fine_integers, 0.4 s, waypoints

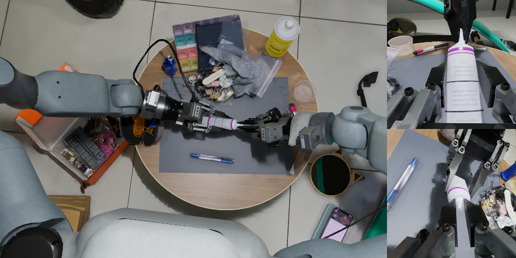R 327 -127 123, 7 77 -63, 87 26 41, 10. L 329 -98 99, -8 -97 -21, -100 9 0, 32. Camera 142 -20 1064, 17 2 -99, 12 -99 0
32705,-12743,12280,-13277,-21664,-10767,1038,32911,-9763,9939,12905,-14058,10451,3185

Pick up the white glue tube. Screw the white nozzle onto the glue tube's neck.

32735,-12668,12359,-16904,-17607,-8865,0,32892,-9773,9937,12880,-14043,10459,0
